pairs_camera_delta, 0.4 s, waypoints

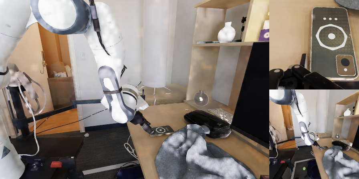R 102 225 768, 73 58 36, 25 27 -93, 88. Camera 471, 0 -95 -30

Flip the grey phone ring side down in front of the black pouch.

position x=+5 y=+16 z=+7 rotation rx=+1.7 ry=+1.9 rz=-1.2
